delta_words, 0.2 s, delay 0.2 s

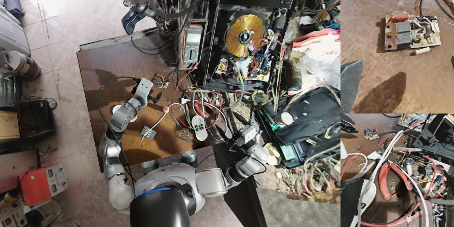R 229 599 23, -57 27 77, 81 3 59, 82. L -78 664 169, 41 65 64, 85 -2 -52, 82. Camera 705, 1 100 8, 100 -1 0

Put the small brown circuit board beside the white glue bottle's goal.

L right 10 up 9 away 22 tipaway 2 ccw 1 tipright 1 close 40
